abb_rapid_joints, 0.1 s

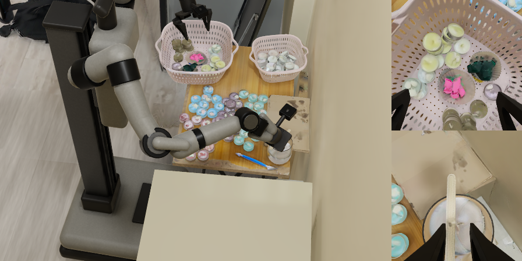R joints -38 32 -37 -95 16 50 -40, 603 -71 101, 30 50 -81, 86 -50 1, 24. L joints -81 121 -105 -127 33 9 -38, 248 325 159, 35 -37 -86, -74 -67 -2, 89. Torso joints 580. Base. Camera 561 -1401 1782, -11 61 -78, 98 18 0
T_ROB_R: MoveAbsJ [-37.6,32.2,-37.0,-95.5,16.5,50.2,-40.4], vmax, fine, tool0;
T_ROB_R: g_MoveTo 24.0;
T_ROB_L: MoveAbsJ [-80.6,120.7,-104.8,-127.5,33.2,8.7,-37.5], vmax, fine, tool0;
T_ROB_L: g_MoveTo 89.0;
Set_torso [580.0];
Set_base [0.0,0.0,0.0];

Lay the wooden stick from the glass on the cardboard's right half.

T_ROB_R: MoveAbsJ [-37.2,32.9,-37.0,-97.2,17.2,50.5,-39.8], vmax, fine, tool0;
T_ROB_R: g_MoveTo 26.0;
T_ROB_L: g_MoveTo 90.0;
